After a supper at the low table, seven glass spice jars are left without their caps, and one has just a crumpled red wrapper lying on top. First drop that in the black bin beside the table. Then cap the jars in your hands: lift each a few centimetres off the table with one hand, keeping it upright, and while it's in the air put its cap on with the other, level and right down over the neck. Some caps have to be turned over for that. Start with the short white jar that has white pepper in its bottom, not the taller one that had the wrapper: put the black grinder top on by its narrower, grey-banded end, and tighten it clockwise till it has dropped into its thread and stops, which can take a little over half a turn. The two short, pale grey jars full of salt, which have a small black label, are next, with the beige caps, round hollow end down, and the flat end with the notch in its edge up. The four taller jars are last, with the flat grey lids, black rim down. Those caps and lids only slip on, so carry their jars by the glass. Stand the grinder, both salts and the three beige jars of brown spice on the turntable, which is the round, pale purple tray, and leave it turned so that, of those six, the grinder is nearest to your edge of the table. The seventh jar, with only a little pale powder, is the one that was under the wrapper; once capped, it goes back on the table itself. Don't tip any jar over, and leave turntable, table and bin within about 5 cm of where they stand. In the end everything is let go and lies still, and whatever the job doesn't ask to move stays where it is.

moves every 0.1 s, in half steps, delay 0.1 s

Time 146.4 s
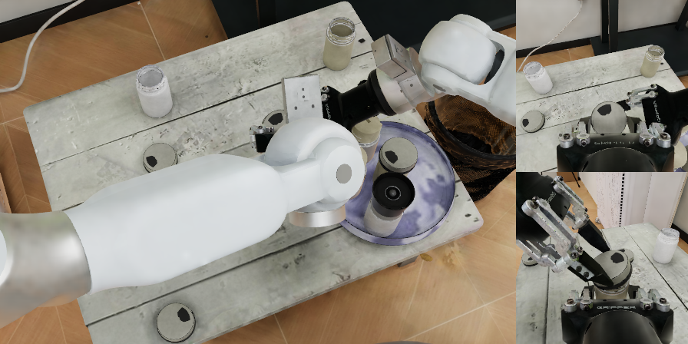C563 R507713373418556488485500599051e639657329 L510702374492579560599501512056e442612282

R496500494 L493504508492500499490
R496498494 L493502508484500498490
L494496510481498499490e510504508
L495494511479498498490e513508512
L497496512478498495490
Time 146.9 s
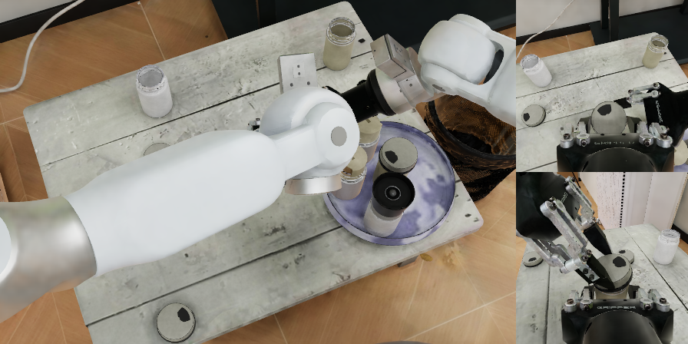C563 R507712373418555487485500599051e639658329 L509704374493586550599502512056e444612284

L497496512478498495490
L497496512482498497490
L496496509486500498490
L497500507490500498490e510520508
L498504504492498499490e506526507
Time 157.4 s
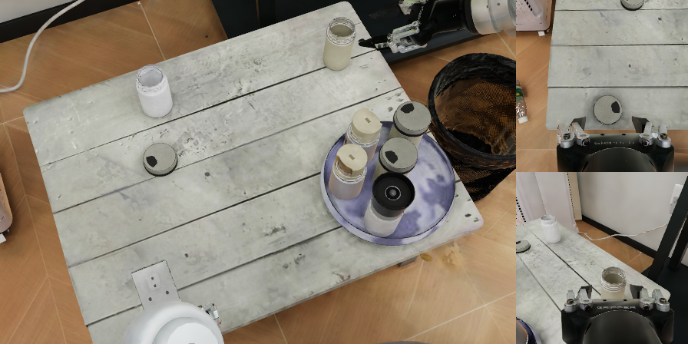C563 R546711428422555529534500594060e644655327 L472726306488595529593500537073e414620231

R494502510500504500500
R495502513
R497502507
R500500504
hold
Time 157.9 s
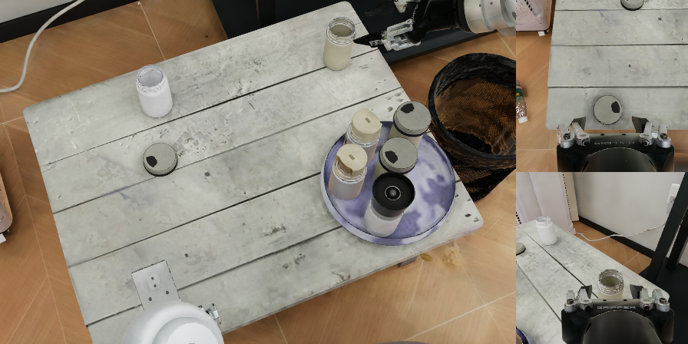C563 R545711430422555530536500593060e642656328 L472726306488595529593500537073e414620231

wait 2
R497510503502502501510 L498510506500500500505
R490520504502502501510 L496522509500500500505
R483538504500500500508 L494534510
R480544507 L494540510
R488532504 L495528507
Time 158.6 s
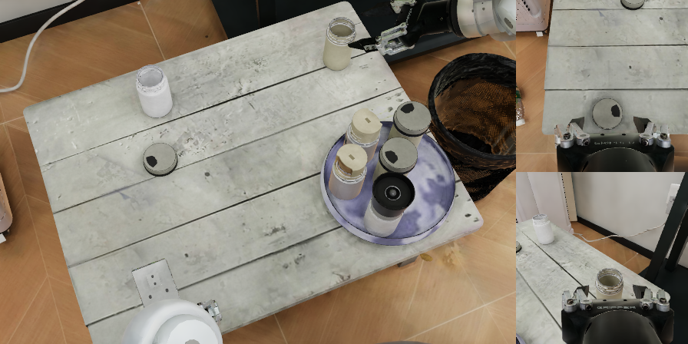C563 R542715431422554531537499593070e640658329 L472730308488595530593500537077e415622233

R488524504 L496524505
R487524506 L497522507
R487522501 L497520503
R488518502 L497516501
R491514505 L499516502
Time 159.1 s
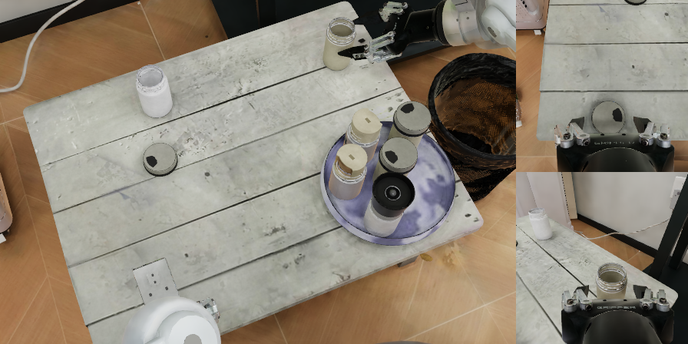C563 R539721432422554531536499593070e635660330 L471735310488595530593500537077e415624235

R491514505 L499516502
R491512505 L499514502
R490512504 L497514501
R491510501 L497510501
R493510501 L498506499
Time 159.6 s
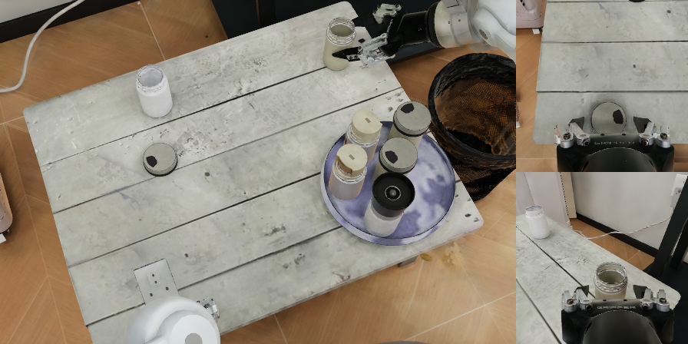C563 R537724433422555531536499593070e631661331 L470738311488595530593500537077e416625237

R494510504
R495508502
R497504501
hold
hold
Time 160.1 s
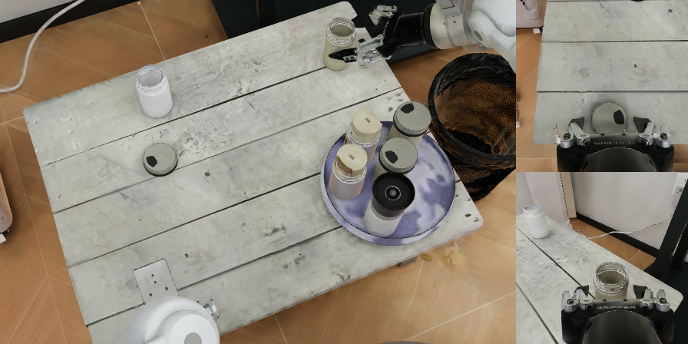C563 R536725434422555531537499593070e630661331 L470738311488595530593500537077e416625237

hold
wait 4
R500500500500500500460 L500500500500500500460
R500500500500500500460 L500500500500500500460
R500498500500500500460 L500500500500500500460
R500498500500500500460 L500500500500500500460
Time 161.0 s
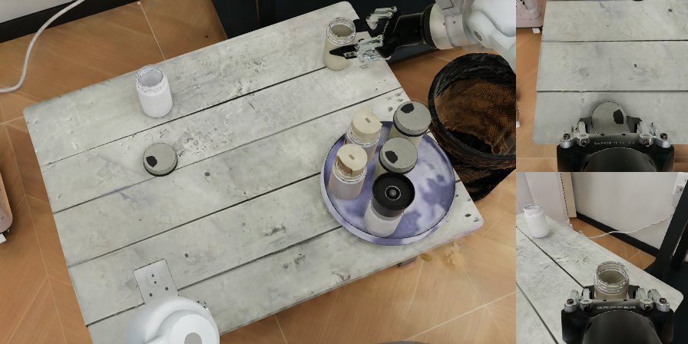C563 R536725434422555531536499593051e630661332 L470738311488595529593500537056e416625237

R500486500500500500460 L500486500500500500460
R500472500500500500460 L500472500500500500460
R493448486 L510460517502502501490
R485434474499496502490 L521456532504504500490
R483444474501494503490 L522466531506504500490
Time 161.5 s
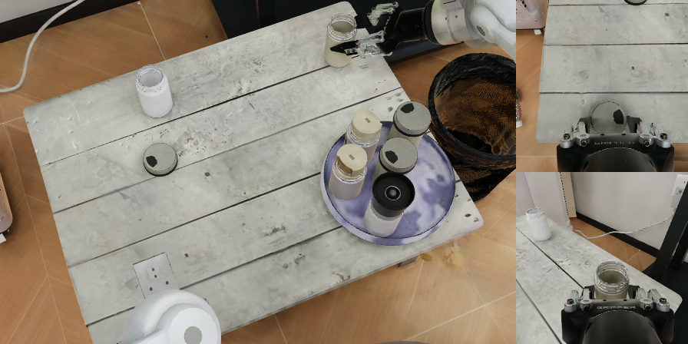C563 R535720432423556530536500593051e633660331 L472734312488595529593501537056e416623237

R479454466501492503490 L519480527506504502490
R476456453502490501490 L521488528
R471452445502488501490 L523486533504504500490
R472464447499484502490 L527490541508504501490e510516530
R475480451499478502490 L531492547507504503490e515520538
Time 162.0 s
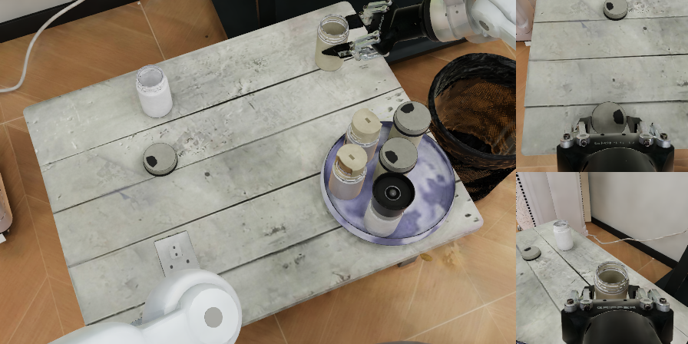C563 R529710421420555524528500596051e638657330 L477730319488594533594500533056e418623244

R476494453502478501490 L536492545506506502490
R474502453502484501490 L535486547508506501490
R472504447500484500490 L531480545508504501490
R471504445500484500490 L530474542506504500490
R472504447499484502490 L529470544506504500490
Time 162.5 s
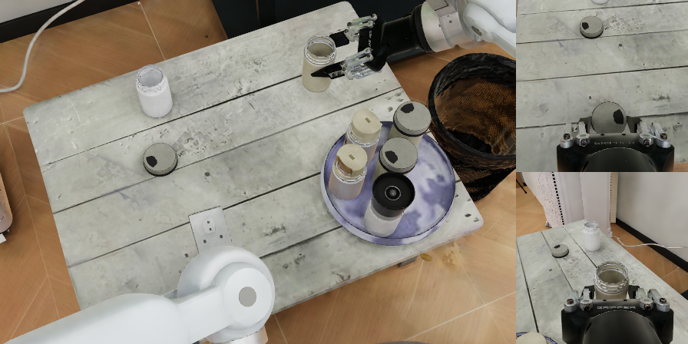C563 R523709408417555510512499599051e639657330 L487726330489591539596499528056e422625255

R471504445499484502490 L529466546507504503490
R475506451500486500490 L534462548507506503490
R476504453500486500490 L537458552508506501490
R478502463499488502490 L531462547508506501490
R481502466499490502490 L531462547506506502490
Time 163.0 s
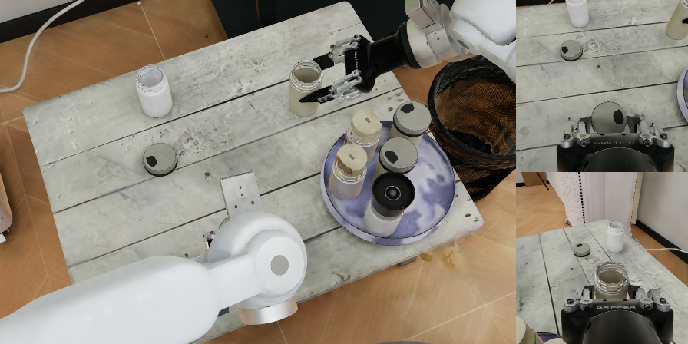C563 R518711398416555501501499600051e638657330 L495719341490589544597499524056e427624263

R483502467500492500490 L534458548506506502490
R482502465500490500490 L539452557510506502490
R488500476500494500490e495512496 L524468538506504500490
R489500480499494502490e495512496 L524470536506504502490
R487496480499494502490 L531464545507504503490
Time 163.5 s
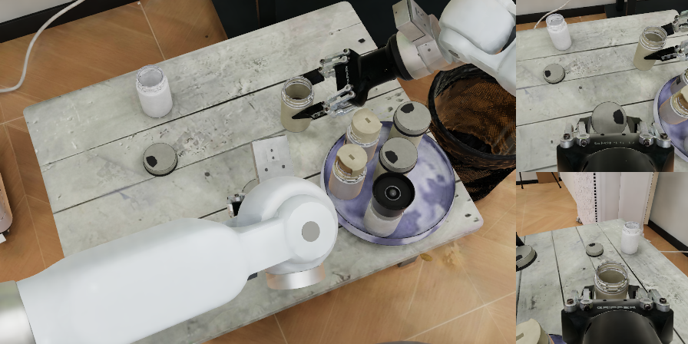C563 R515712391417555496494499600051e637659330 L502711351491587549598500519056e432621271

R486496477499494502490 L541454553508506501490
R492498484 L524468538506504500490
R492498484499496502490 L519472534506504502490
R493498486500496500490 L521474532504504502490e521474522
R493498486 L525470534506504500490e523470522
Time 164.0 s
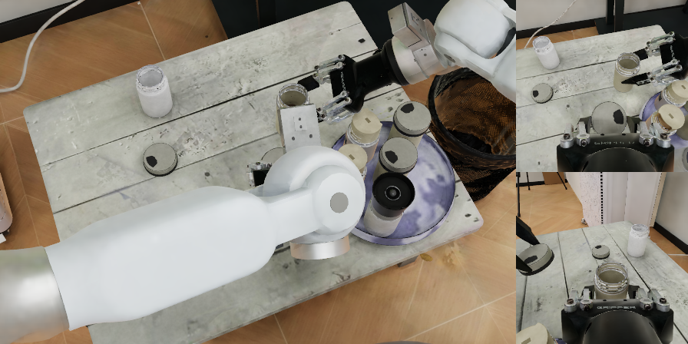C563 R513712388417555493491499600051e637660329 L510704360492584553599500515056e437618278

R494498489500496500490 L516474530506502502490
R496498490 L513482522
R495498491 L510484519502502501490
R496496494 L507484516
R495498491499496502490 L505490509
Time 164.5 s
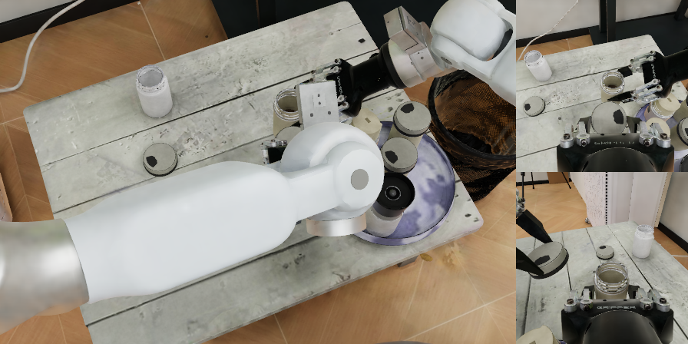C563 R512712386417555491489499599051e636660329 L514699366492583556599501513056e441614281

R493500486 L503494503
R492500488 L501496503
R494500489500496500490 L499496502e502484501
R493500486 L499496502e504482502
R495498491 L497496501
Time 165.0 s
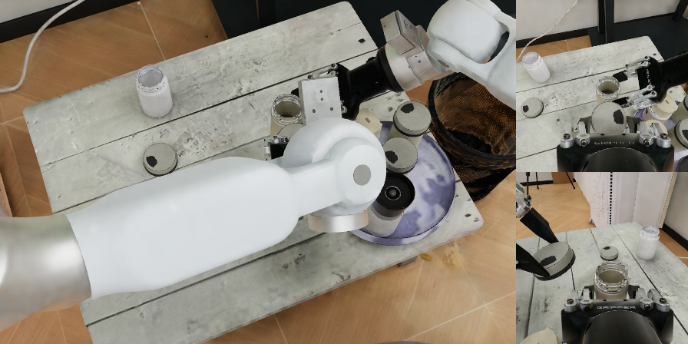C563 R510713383417555489486499599051e636660329 L514698367492583556599501512056e442613282

R498498495
R499498497
hold
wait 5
L497502523504500502490
L495504543
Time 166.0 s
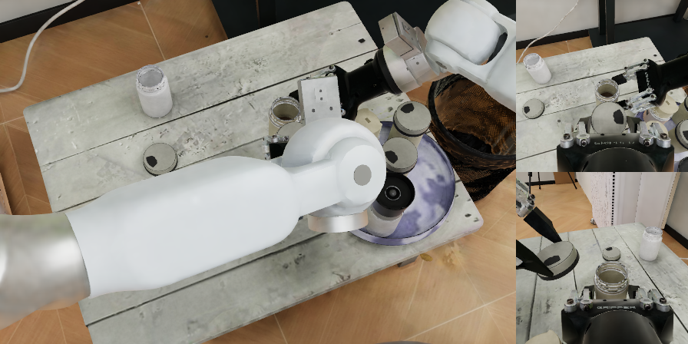C563 R510713383417555488486499599051e636660329 L514698367492582556599501512056e442612282

L490508552504500502490
L488508556506500500490
L487510553e509526510
L489510549504498502490e511530511
L494506532
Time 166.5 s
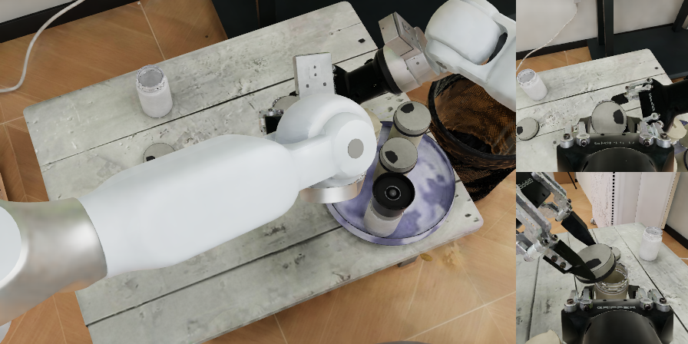C563 R510713383417555488486499599051e636660329 L513699380492580560599501512056e445614285

L499510513
L498514504
L498514504
L497512507
L496508509
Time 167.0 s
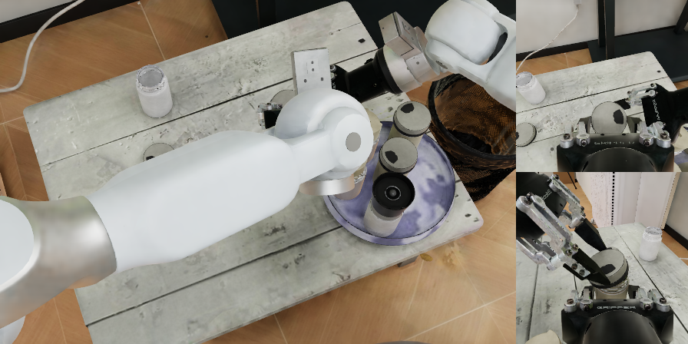C563 R510712383417555488486499599051e636660329 L513702383492579561599501512056e446618286

L496506509e502518501
L497506507e500520500
L497504507
L496502509
L496500509
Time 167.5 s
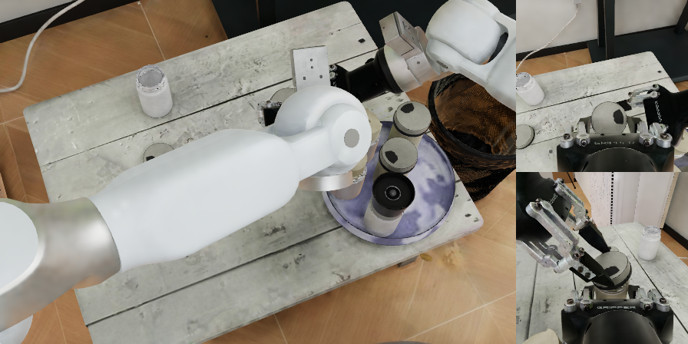C563 R510713383417555489486499599051e636660329 L513703384492579561599501512056e446620286

R498498495 L494500509492500499490
R498498495 L494500509484500498490
L495494513481498499490
L495494513479498498490e520500515
L495492513480498496490e522500515
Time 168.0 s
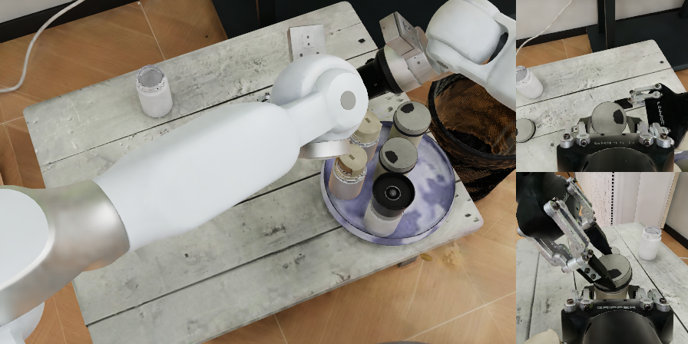C563 R510712383417555489486500599051e636660329 L512704384493586550599502511057e449618288

L497494514480498496490
L497496512482498497490
L497496512484498498490
L497498507490498498490
L498502506494498498490
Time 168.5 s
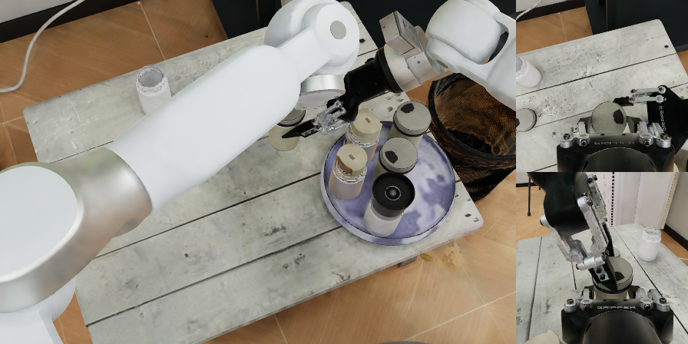C563 R510712383417554489486499599051e636660329 L512705385495594533599501512057e455618292

L497506501
L498510499
L499510497
L498506499
L498504499
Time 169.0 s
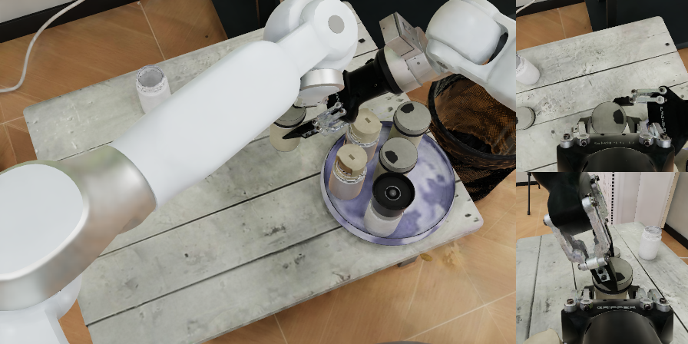C563 R510713383417555489486499599051e636660329 L512706384496595532599500512057e455618292

L498504499
L498504499
L498504499
L498504499
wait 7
L498502499499500502518
L498502499499500502518
L499484493500500500516
R506508507 L501464487500500500505
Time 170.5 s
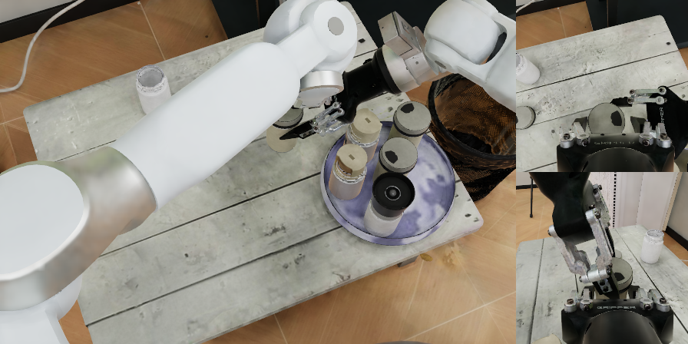C563 R509711382417554488485500599051e636660330 L512707384496595531599501512071e455618292

R508508507 L488440487504502500500
R507508505 L477430487509504499500
R505506504 L472438489509504499500
R504504502 L464456492516508498500
L450466495522514498500
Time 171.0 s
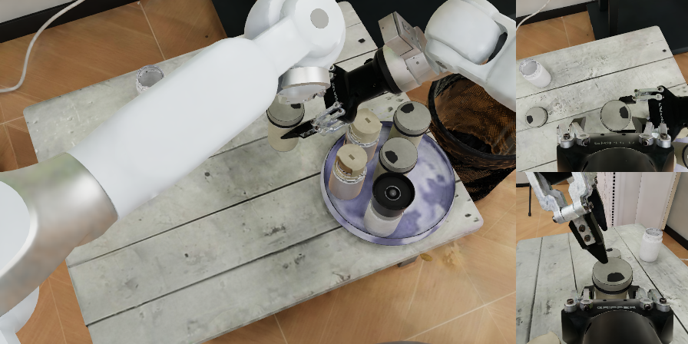C563 R510712382417554488486499599051e636660329 L508694381497593537600499510073e447613286

R514480497 L445496491513518499500
R529458492 L457520489502522501500
R537438489 L463530491497518501500
R539432490 L464526494497514501500e486470481
R538432487500500500490 L467522495497512501500e493456486
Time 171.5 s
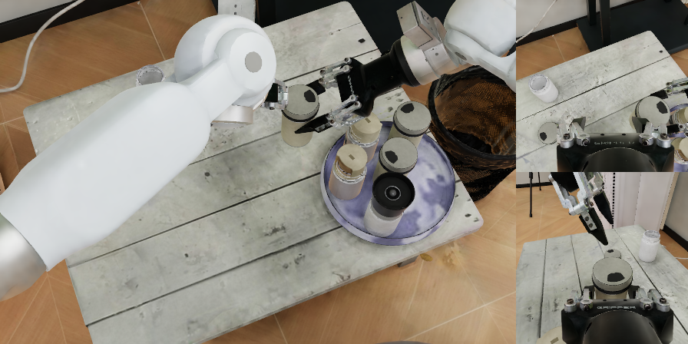C563 R516705381417555489486500599051e642656328 L497696380505590544600497494073e436614276

R525452493 L468508500500506506500
R528454490502500501490 L468512498498506504500
R539450483 L473516498497512501500e502456494
R551442486502502501490 L460520499497512503500e506446496
R532462489 L464510503500506506500
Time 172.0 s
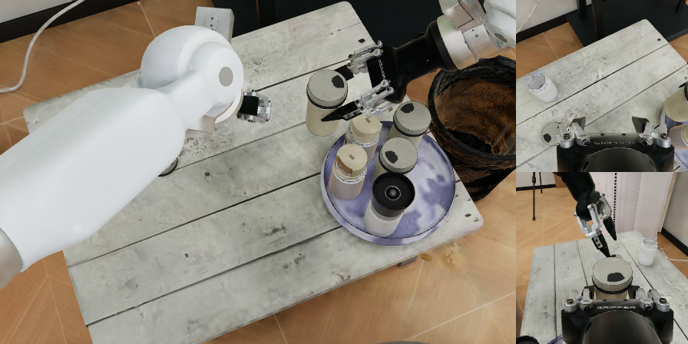C563 R526691379417555490488500599051e652650324 L491701379509591541599498483073e435606274

R538470487 L466516499498510506500
R549472481497500501490 L462526498497516503500e509468499
R561476484 L443532496496518505500
R557486482502502501490 L441532497496518505500
R555496481 L445534497494516504500e509484504
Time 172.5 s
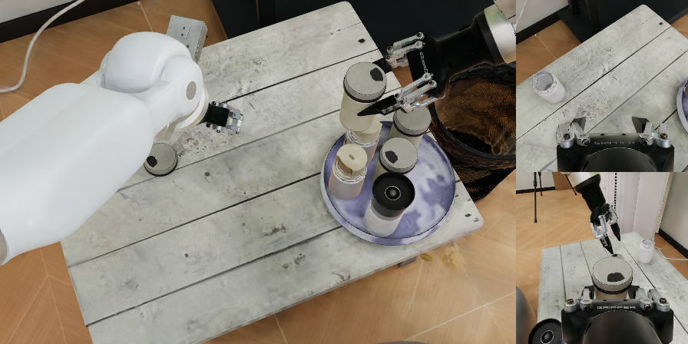C563 R538685375417555491489500599051e662644317 L482708378513592537595499468073e436600274

R554498483 L442534498496516505500e513482510
R555498481500502500490 L445530502498518506500
R555498481 L442532498496518505500
R557500482 L448532500497518503500
R557500482498502499490 L449534499497516503500e525490523
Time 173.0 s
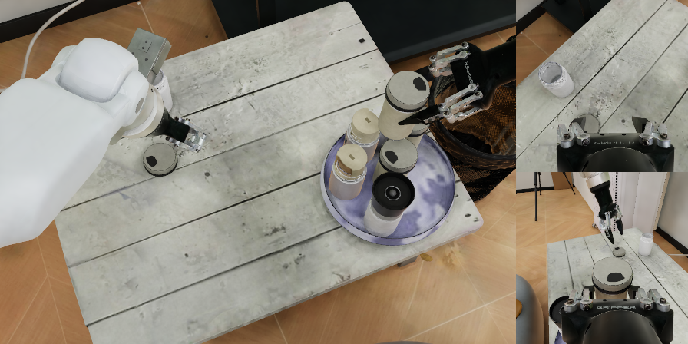C563 R551685372416554493491499600051e670637309 L471716377516593532589500454073e438599275

R557502482 L453530498497514503500e531486525
R557502482 L451524499497514507500
R552512482501502498490 L457518504498510506500
R551522482 L471518503499510502500
R540540482 L478514502499508502500
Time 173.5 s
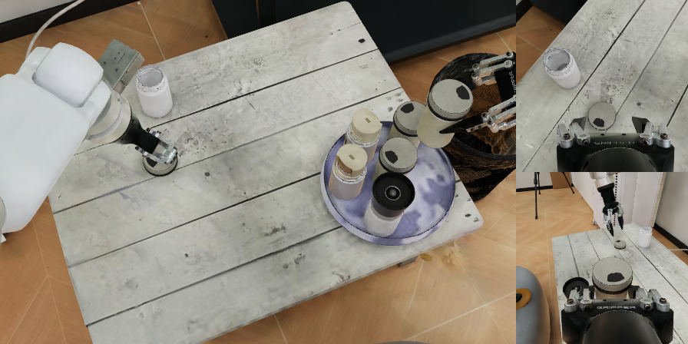C563 R564686369416555494493499600051e677628301 L462723376518594527582500443073e442599280

R531550487 L478512502499506502500e514500512
R520558493 L486508503e516498513
R512562496 L482506501498504504500
R504562495497502501490 L490500504
R500562494 L495496507
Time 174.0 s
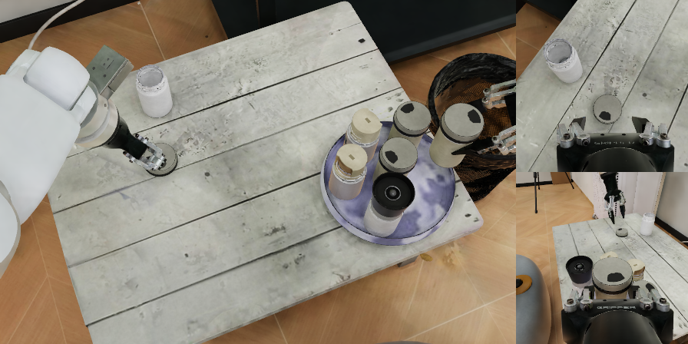C563 R570698367417555495493499600051e678627299 L458726376519595525579500439073e444600282

R500562496
R499558497
R499536497
R499532497
R498532499
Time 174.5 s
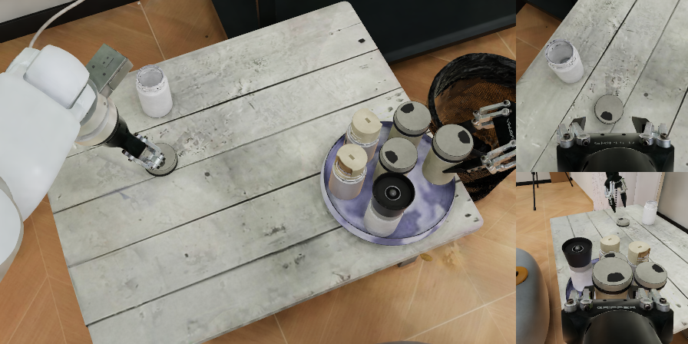C563 R570710367417555495494500600051e676632301 L458726376519595525579501439073e445600282

R500528496
R499524497
R498522499
R499520497
R499516497e500516496
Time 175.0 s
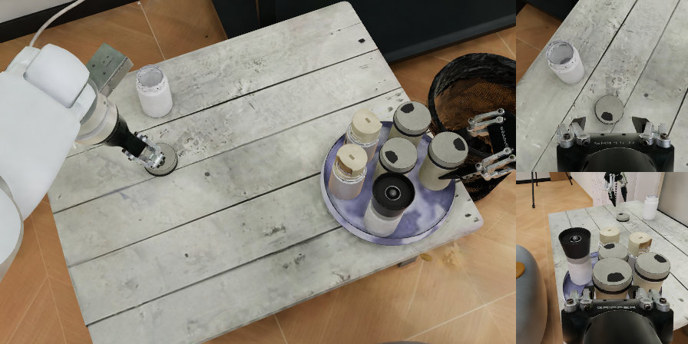C563 R570716367417555495494500600051e675635302 L458726376519595525579501438073e445600282

R499516497e500516496
R497512497
R499512497
R497512501
R497508501
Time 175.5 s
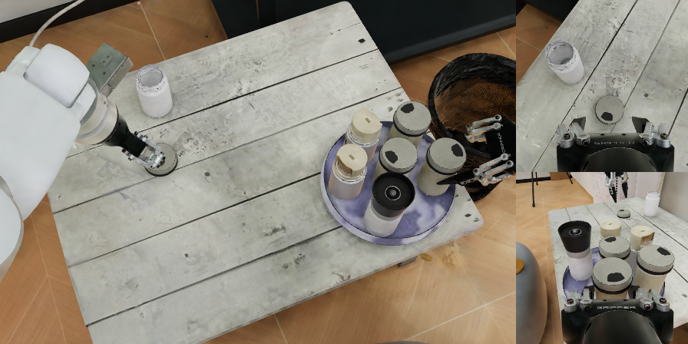C563 R570719366417555495494500600051e675637302 L458726376519595525579501438073e445600282

R498504499
hold
hold
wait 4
R500500500500502500514
R500500500500502500511
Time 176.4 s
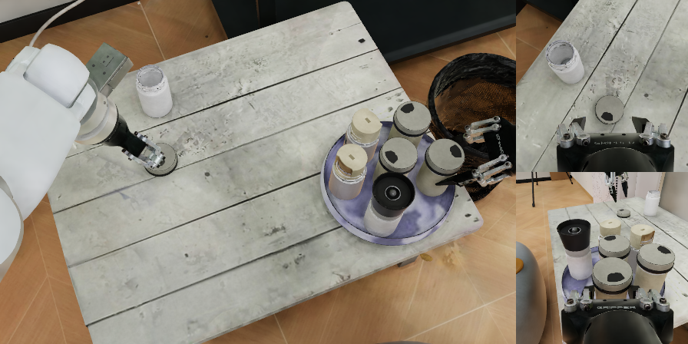C563 R570720367416555495494500600051e675637302 L458726376519595525579501438073e445600282

R514488497500500500509
R530478499
R552460506
R561446510
R536422528503512499500
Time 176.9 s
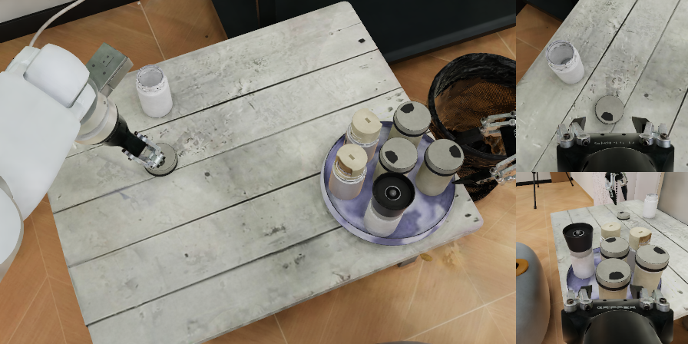C563 R576715366416554494494501600060e677633300 L458726376519595525579501438073e445600282

R506404543501520498500
R467410543503518499500
R448428544504516500500
R439456529502510501500
R439472523501506503500
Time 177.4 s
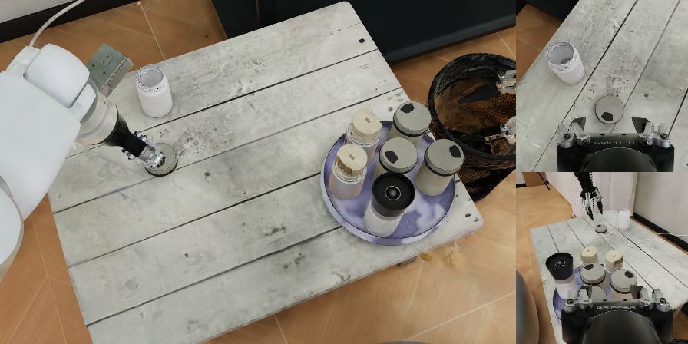C563 R572696377417555508509500600060e678626298 L458726376519595525579501438073e445600282

R439488518501506503500
R439492516502506501500
R440494515500504500500
R439492516500504500500
R439494518502506501500
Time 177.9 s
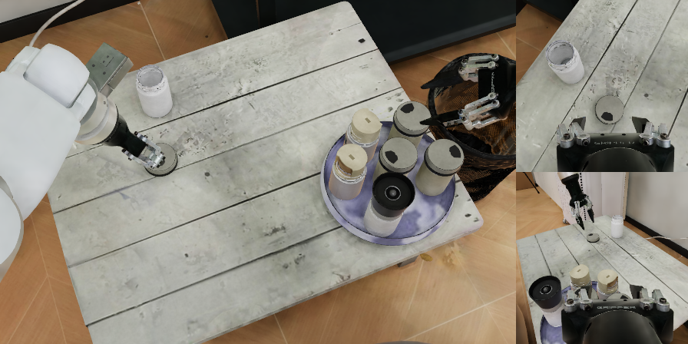C563 R558695381418556512514500599060e674635304 L458726376519595525579501438073e445600282

R439494518501506503500
R439494516501504503500e471548523
R441494517502504501500e469546524
R442494520500506500500
R443496518500506500500
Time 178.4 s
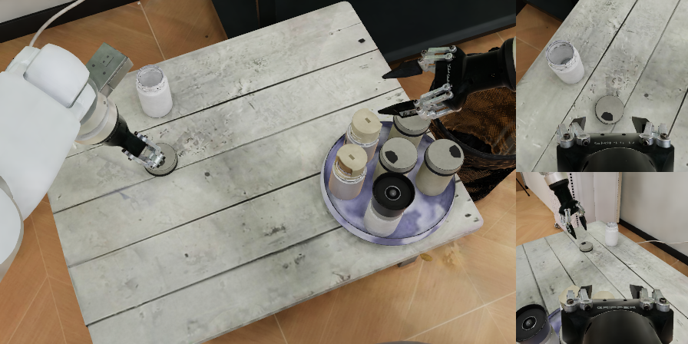C563 R545695385418555516519500598060e668644309 L458726376519595525579501438073e445600282

R441498517501506503500
R442504515500506500500
R442508515
R442504515500504500500
R444508516e464510531
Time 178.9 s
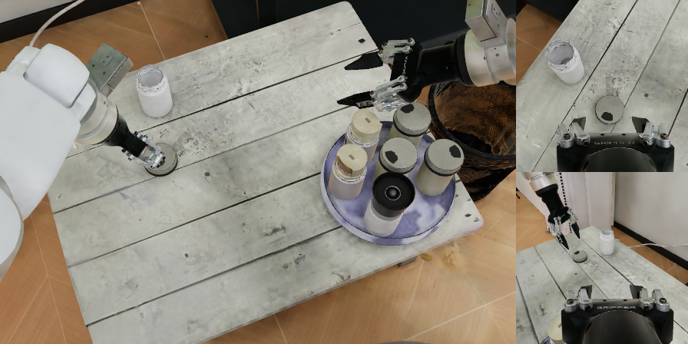C563 R530695390419555520524500597060e658653317 L458726376519595525579501438073e445600282

R443510513500504500500e464506531
R445512514
R443514512500504500500
R445516512
R444516510498504499500e458504528
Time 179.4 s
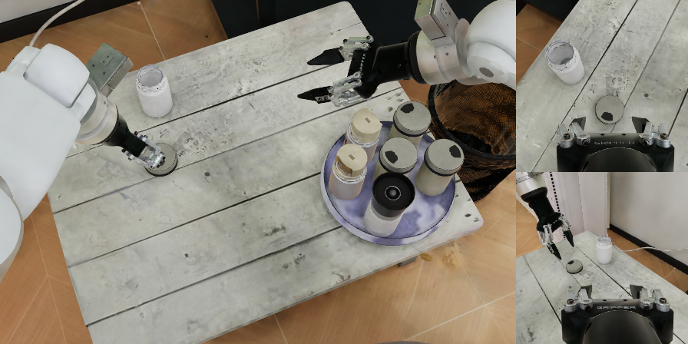C563 R517697393419555522526499596060e649656323 L458726376519595525579501438073e445600282

R445516512e459498531
R445516512501502498500
R445516512500504500500
R443516512
R445518512500504500500e455496525
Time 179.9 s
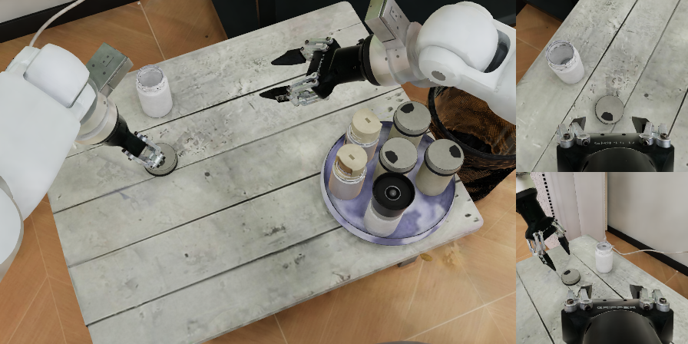C563 R503701396420555524529500596060e638659329 L457726376519595525579501438073e445600282

R445518512e455490527
R448520511
R445516512501504498500
R445516514
R444516510498504499500e449494520
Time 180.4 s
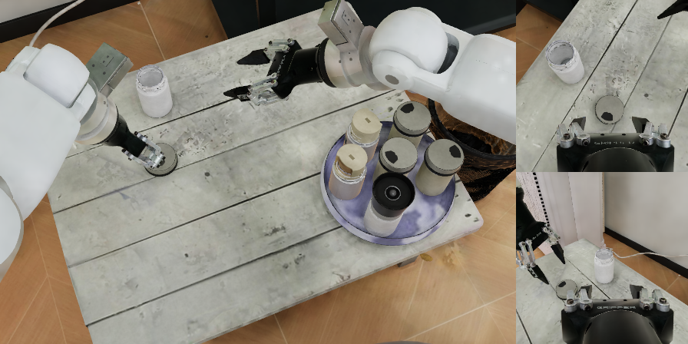C563 R489704399421554527532499595060e626659334 L457726376519595525579501438073e445600282

R445518512e448488522
R446516515
R446516515501504498500
R449516514
R467512506
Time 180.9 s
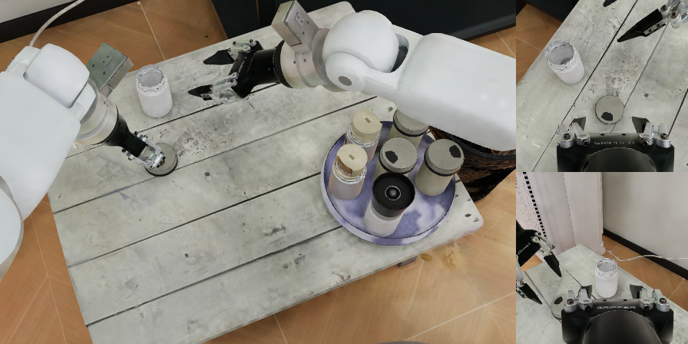C563 R475708402421555529534500594060e613659338 L457726376519595525579501438073e445600282

R474510507e474484511
R474510511500504500500e473480513
R479508509
R483508506
R483508506
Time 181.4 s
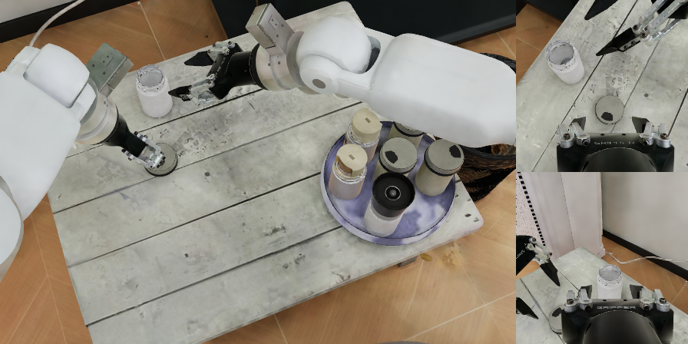C563 R468710403422555530536500593060e606657340 L457726376519595525579501438073e445600282

R483506504
R486506503e486484507
R488504504e485482509
R491506505
R490506504
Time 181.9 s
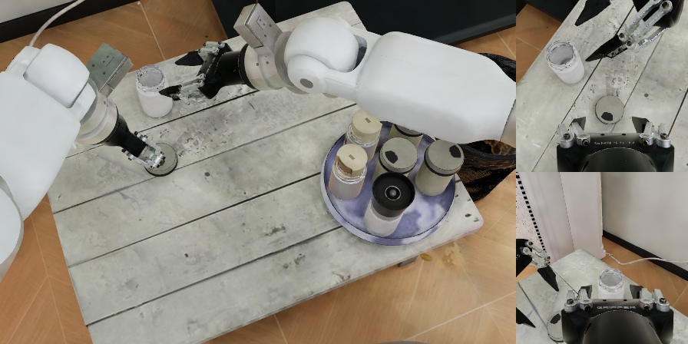C563 R465711404422555530536500593060e602655341 L457726376519595525579501438073e445600282

R490506504501502498500
R493504501
hold
R503502503
R503502503
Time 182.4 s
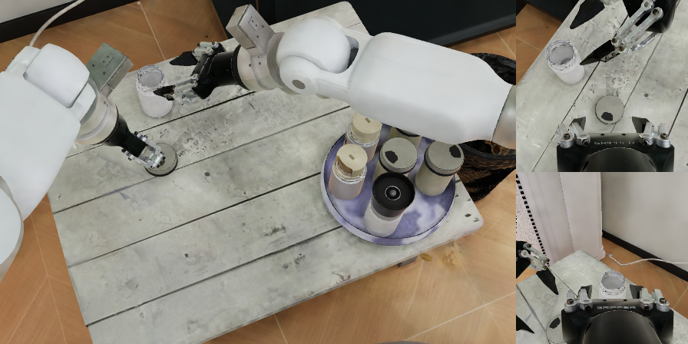C563 R463711404422555530536500593060e599655341 L457726376519595525579501438073e445600282

hold
hold
hold
R497512503500500500514 L504510502
R494524504500500500514 L507520505
R490538504499500502510 L513532505
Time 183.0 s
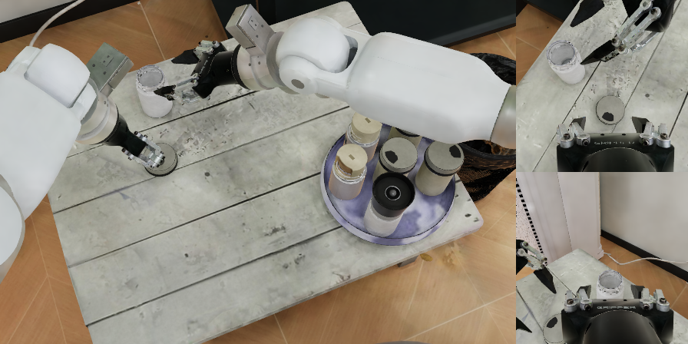C563 R463713405422555531537499593067e598656340 L457727377518595525579501439073e445601283

R487548506 L516536509
R492536503 L510524506
R490526504 L509520506
R484522507 L505518509
R486520503 L507518505
